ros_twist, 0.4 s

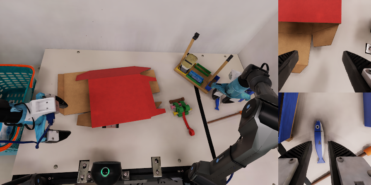R 336 -488 24, 9 -5 -99, -40 -92 1, 33. L 221 200 89, 16 -59 -79, -98 -19 -5, 92. Camera 2 -1 711, 47 -12 -88, -5 -99 10

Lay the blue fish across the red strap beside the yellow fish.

right_twist: {linear: {x: 0.000, y: 0.000, z: 0.003}, angular: {x: 0.00, y: 0.00, z: 0.00}}
right_gripper: {position: 0.034}
left_twist: {linear: {x: 0.000, y: 0.000, z: 0.000}, angular: {x: 0.00, y: 0.00, z: 0.00}}
left_gripper: {position: 0.092}
